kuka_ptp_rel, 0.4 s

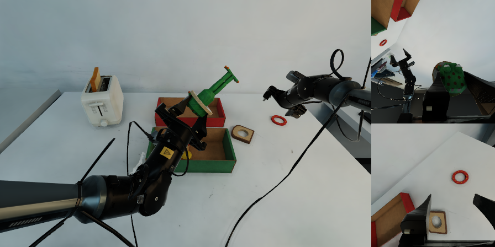R joints -5 111 -88 -10 31 41, 526 -353 144, 63 -14 -76, -54 -79 -31, 95. L joints -56 91 -41 -32 -63 -114, 327 0 278, 87 -45 20, 20 70 69, 52. Camera 15 32 512, 73 -2 -68, -1 -100 2

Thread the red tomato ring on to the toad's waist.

R: PTP_REL {A1 -3.10, A2 12.61, A3 -4.65, A4 -20.25, A5 -7.01, A6 3.27}
R: GRIP(89.6)
L: GRIP(11.6)
